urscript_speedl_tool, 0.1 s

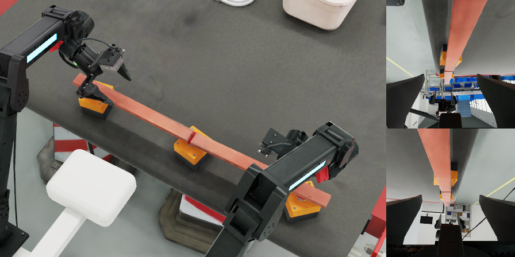R 166 1190 758, -64 64 43, -51 7 -86, 83. L -189 1187 978, 67 68 -29, 44 -5 90, 83. Camera 1350, 0 81 58, 100 0 0

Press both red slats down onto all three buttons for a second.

speedl(in_tool([0.009, 0.003, 0.004, 0.02, 0.03, -0.01]), a=5) # right
rq_move(1) # right
speedl(in_tool([0.005, -0.005, 0.001, 0.00, 0.00, 0.00]), a=5) # left
rq_move(0) # left
